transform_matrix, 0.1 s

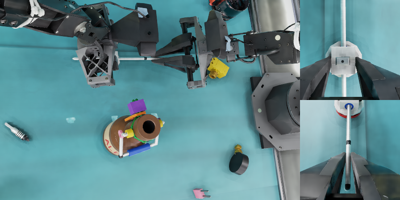R 121 -104 43, 0 85 -53, 100 3 5, 5. L 118 4 45, 2 -52 -86, -100 -1 -1, 28. Camera -114 199 696, 19 -38 -90, -9 -92 37
right matrix: -0.055 0.998 0.002 0.121 0.526 0.028 0.850 -0.104 0.849 0.048 -0.527 0.043; gripper: 0.005
left matrix: -0.002 -1.000 0.016 0.118 -0.856 -0.007 -0.517 0.004 0.518 -0.015 -0.856 0.045; gripper: 0.028

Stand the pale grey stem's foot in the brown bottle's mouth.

right matrix: -0.054 0.999 0.003 0.121 0.527 0.026 0.849 -0.101 0.848 0.047 -0.528 0.043; gripper: 0.000
left matrix: -0.002 -1.000 0.016 0.118 -0.856 -0.007 -0.517 0.004 0.517 -0.015 -0.856 0.045; gripper: 0.000
